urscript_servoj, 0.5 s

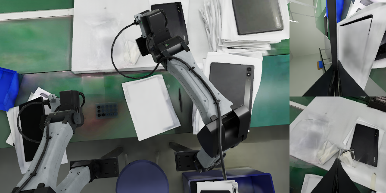R joints 23 114 100 -36 3 -1, 497 -34 171, 62 19 -76, 36 -93 5, 0. L joints 4 79 39 -44 -63 -1, 197 395 109, -2 89 -45, 12 -44 -89, 5. Camera 145 1 766, 20 -2 -98, -8 -100 0
servoj([0.3936, 1.9831, 1.7416, -0.6259, 0.0578, -0.0111]) # right
rq_move(255) # right
servoj([0.0718, 1.3818, 0.6727, -0.7750, -1.1053, -0.0137]) # left
rq_move(241) # left

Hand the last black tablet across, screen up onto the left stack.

servoj([0.3909, 2.0124, 1.7261, -0.6446, -0.0097, -0.0104]) # right
servoj([0.0811, 1.3900, 0.6908, -0.7937, -1.2515, -0.0275]) # left
rq_move(255) # left
